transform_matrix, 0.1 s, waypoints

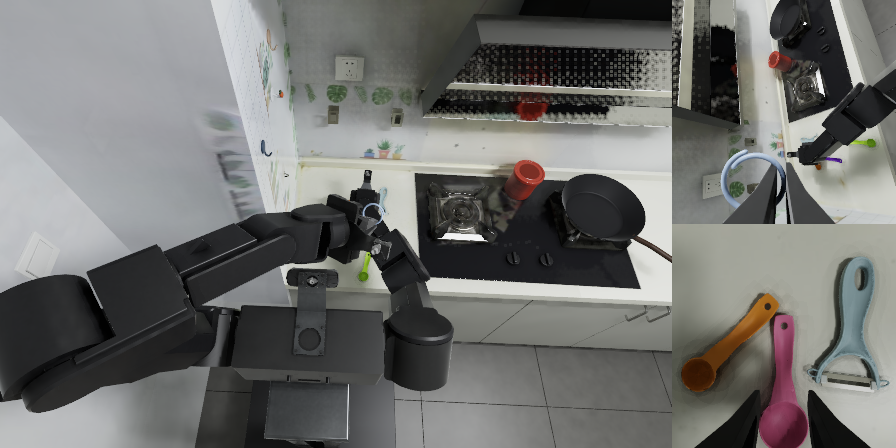R 619 -124 59, 46 -4 -89, -9 -100 0, 31. L 181 -97 658, 50 -66 -56, -66 13 -74, 6. Camera -185 -45 1271, 51 1 -86, 5 -100 1
right matrix: 0.886 -0.086 0.455 0.619 -0.076 -0.996 -0.040 -0.124 0.457 0.001 -0.889 0.059; gripper: 0.031
left matrix: -0.559 -0.662 0.500 0.181 -0.743 0.131 -0.657 -0.097 0.369 -0.738 -0.565 0.658; gripper: 0.006

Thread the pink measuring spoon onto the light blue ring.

right matrix: 0.888 -0.086 0.452 0.619 -0.079 -0.996 -0.033 -0.123 0.453 -0.007 -0.891 0.060; gripper: 0.032
left matrix: -0.591 -0.631 0.503 0.193 -0.748 0.194 -0.635 -0.090 0.303 -0.751 -0.587 0.650; gripper: 0.000
